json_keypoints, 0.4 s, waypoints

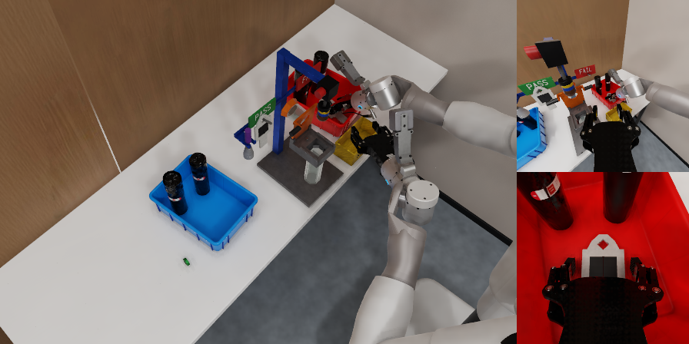R 683 -278 20, 64 -8 -77, -13 -99 0, 71. L 474 -93 262, 83 -50 -26, -52 -86 0, 48. Camera 168 610 1183, 37 -40 -84, -73 -68 0
{"right": {"points": [607.2, -268.0, 112.3, 689.5, -232.6, 20.3, 677.4, -323.1, 20.0]}, "left": {"points": [374.8, -33.7, 293.0, 456.7, -122.4, 261.8, 491.5, -64.5, 261.8]}}

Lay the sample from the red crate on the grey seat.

{"right": {"points": [607.2, -267.0, 111.3, 687.4, -252.1, 19.7, 680.9, -302.2, 19.8]}, "left": {"points": [365.4, -47.5, 268.5, 456.6, -129.4, 246.0, 486.4, -68.5, 246.8]}}
